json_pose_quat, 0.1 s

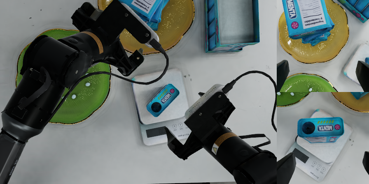R 239 -117 149, 38 38 -84, 69 -73 -2, 100. L 407 18 201, 32 -33 -89, -74 -67 -1, 99. Camera 288 -29 805, 0 2 -100, -4 -100 -2
{"right": {"position": [0.239, -0.117, 0.149], "rotation": [0.111, -0.893, -0.352, -0.257], "gripper": 0.100}, "left": {"position": [0.407, 0.018, 0.201], "rotation": [0.088, 0.889, -0.394, 0.217], "gripper": 0.099}}

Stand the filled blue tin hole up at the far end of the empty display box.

{"right": {"position": [0.244, -0.106, 0.150], "rotation": [0.112, -0.890, -0.353, -0.267]}, "left": {"position": [0.414, 0.024, 0.202], "rotation": [0.090, 0.889, -0.392, 0.221], "gripper": 0.100}}
